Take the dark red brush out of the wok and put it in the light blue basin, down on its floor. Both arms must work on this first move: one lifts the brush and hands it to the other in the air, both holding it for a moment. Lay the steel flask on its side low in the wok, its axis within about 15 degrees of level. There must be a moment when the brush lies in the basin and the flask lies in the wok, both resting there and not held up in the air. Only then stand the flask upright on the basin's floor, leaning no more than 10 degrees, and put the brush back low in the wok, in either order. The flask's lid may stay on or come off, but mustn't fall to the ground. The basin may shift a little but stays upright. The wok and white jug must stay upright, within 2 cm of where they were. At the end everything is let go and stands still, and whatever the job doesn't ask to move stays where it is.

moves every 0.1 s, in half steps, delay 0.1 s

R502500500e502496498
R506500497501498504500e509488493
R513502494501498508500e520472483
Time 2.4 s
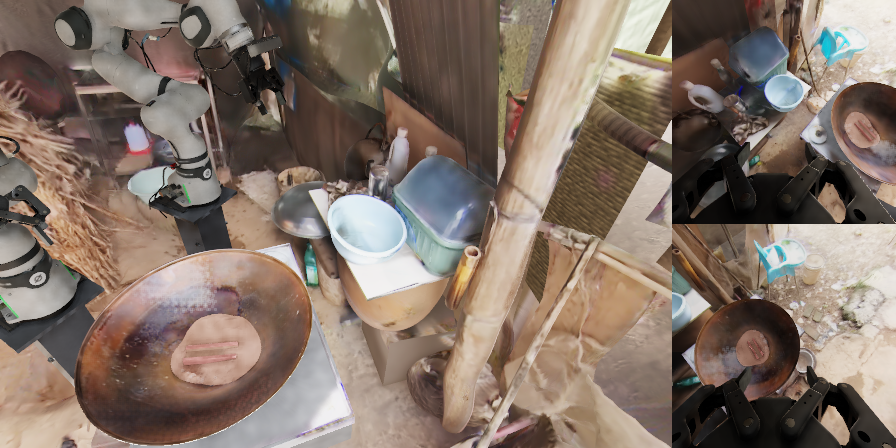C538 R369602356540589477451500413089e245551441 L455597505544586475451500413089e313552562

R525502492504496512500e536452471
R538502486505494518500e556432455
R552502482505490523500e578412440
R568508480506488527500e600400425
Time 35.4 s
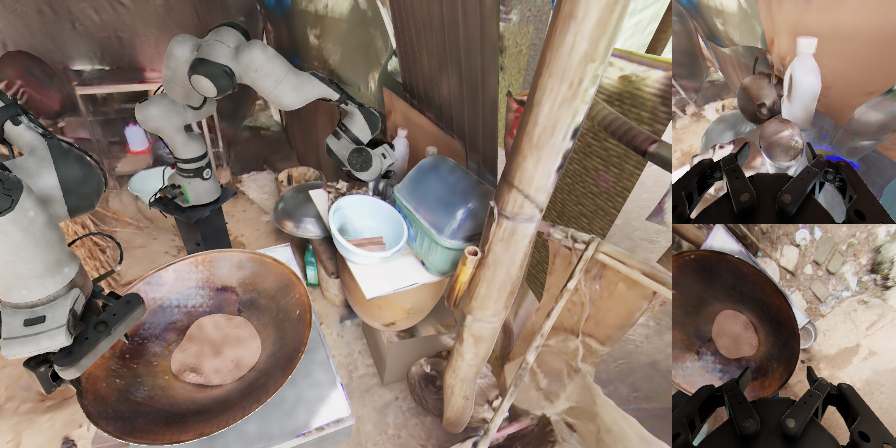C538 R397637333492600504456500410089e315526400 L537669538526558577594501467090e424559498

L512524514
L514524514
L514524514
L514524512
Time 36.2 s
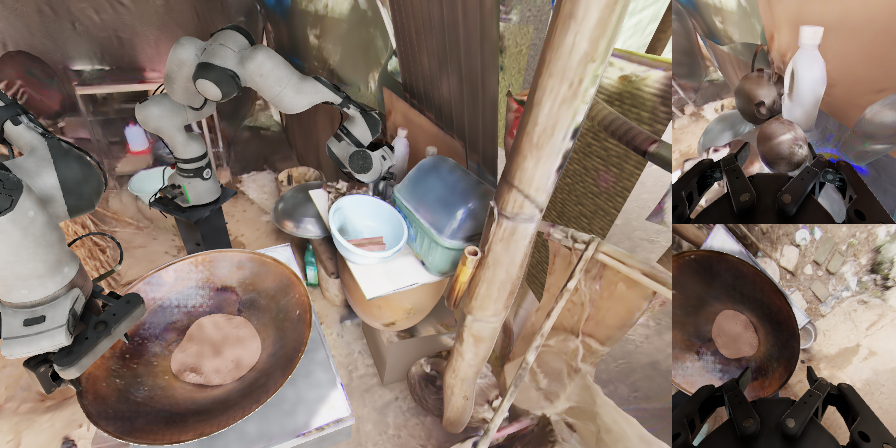C538 R398637333492600504456500410089e315526400 L538673541526559577594501467090e426561498

L510508501
L506506501
L502504500
hold
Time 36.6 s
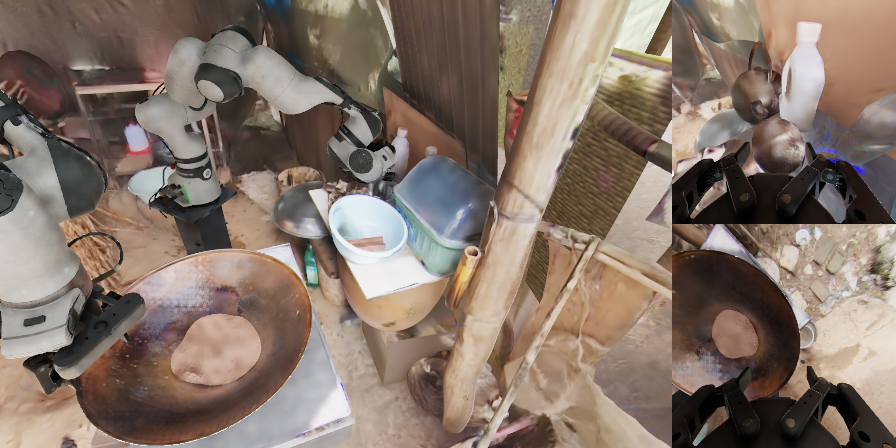C538 R398637333492600504456500410089e315526400 L539674542527560575594500466090e427562498

L499502496
L499500496
hold
hold
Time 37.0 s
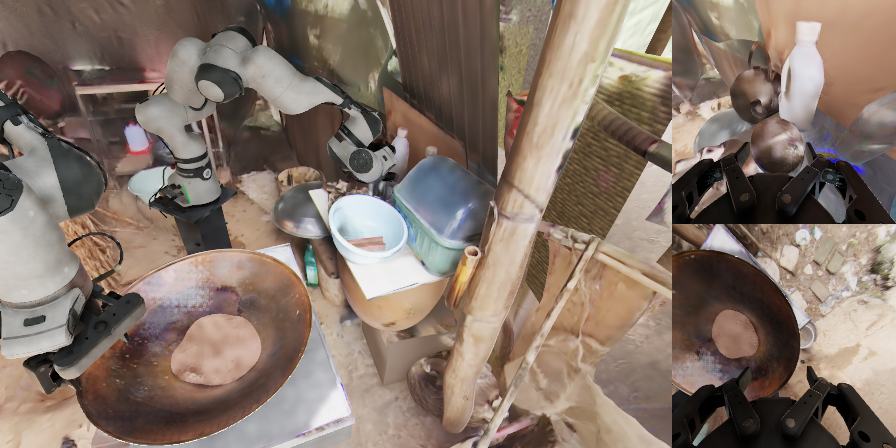C538 R398637333492600504456500410089e315526400 L540674541527560575594500466090e427562498

hold
hold
hold
L498498500500498500460
L498498500500498500460
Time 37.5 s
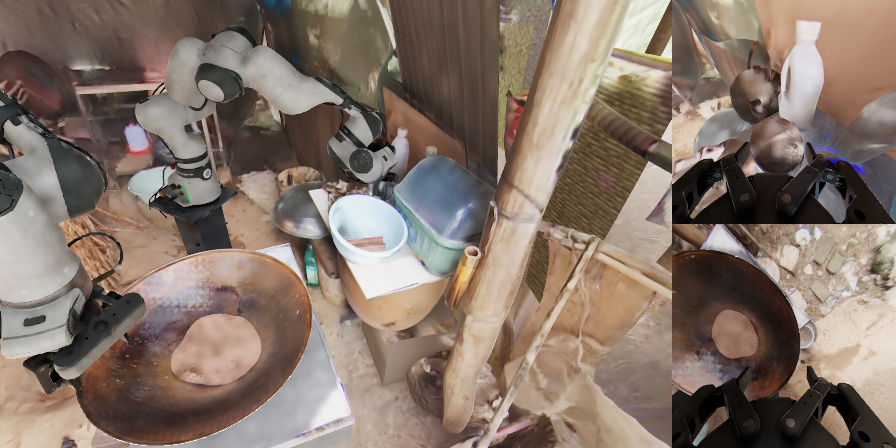C538 R398637333492600504456500410089e315526400 L540674541527560575594500466088e427562499

L498498500500498500460
L496498501500498500460
L496498501500498500460
L496498501500498500460
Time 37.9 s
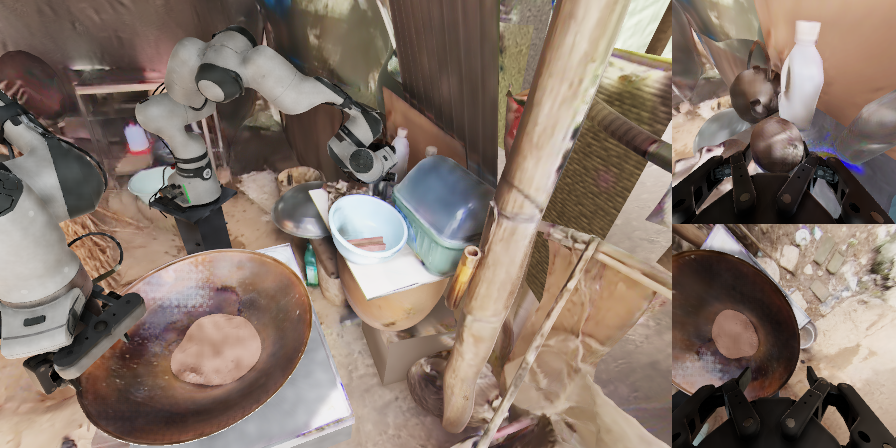C538 R398637333492600504456500410089e315526400 L540674541527560575594500466075e427562499

L496498501500498500460
hold
hold
hold
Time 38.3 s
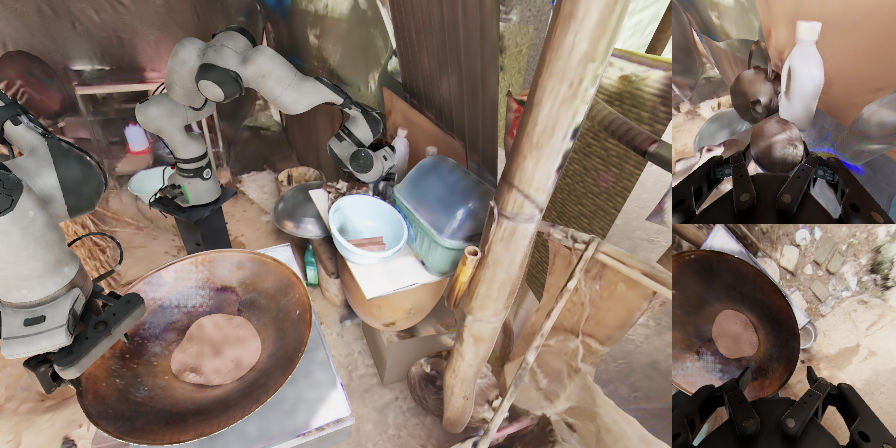C538 R398637333492600504456500410089e315526400 L540674541527560575594500466075e427562499

L498458498
L498416498
L493378491
L485350482
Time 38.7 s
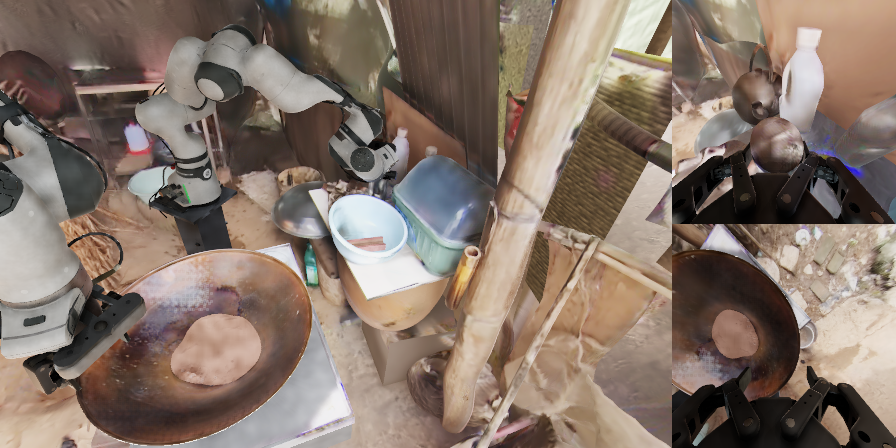C538 R398637333492600504456500410089e315526400 L540671541527559576595499468075e426560499

L476338475
L468340472499506504490
L454354462497508507490
L441368454495512509490
